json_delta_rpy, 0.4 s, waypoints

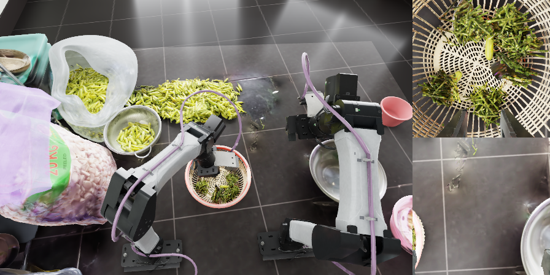R 274 -271 310, 46 0 -89, 1 -100 0, 90. L 233 3 136, -6 -23 -97, -100 5 5, 24. Camera -81 35 892, 52 -2 -86, -7 -100 -2

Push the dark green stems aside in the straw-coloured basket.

{"right": {"position": {"x": 0.1, "y": 0.0, "z": 0.2}}, "left": {"position": {"x": -12.0, "y": -26.8, "z": -64.4}, "rotation": {"roll": 0.0, "pitch": -2.0, "yaw": -0.4}, "grip": 0.28}}
